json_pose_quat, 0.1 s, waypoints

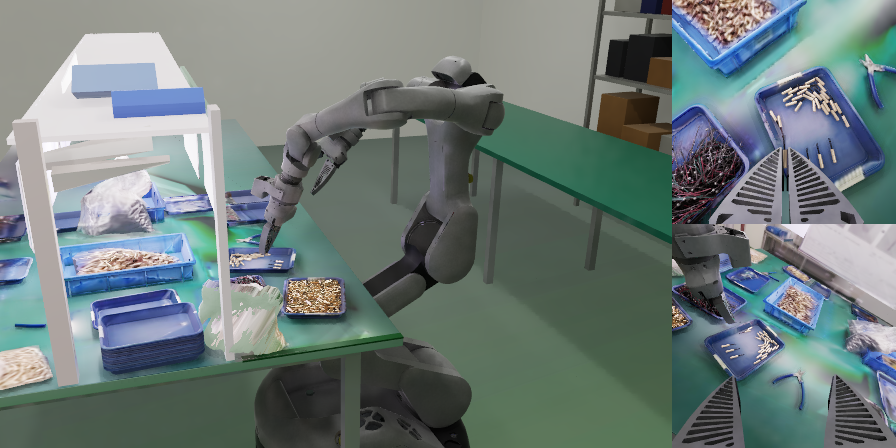R 366 -260 216, 76 2 -64, 34 -86 37, 119. L 539 -68 78, 27 -27 -92, -71 -71 0, 5. Camera 948 1693 812, -32 -88 -34, -94 34 0
{"right": {"position": [0.366, -0.260, 0.216], "rotation": [0.100, 0.874, 0.242, 0.410], "gripper": 0.119}, "left": {"position": [0.539, -0.068, 0.078], "rotation": [0.072, 0.906, -0.375, 0.180], "gripper": 0.005}}

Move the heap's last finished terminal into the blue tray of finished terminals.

{"left": {"position": [0.547, -0.108, 0.022], "rotation": [0.072, 0.907, -0.377, 0.175], "gripper": 0.002}}
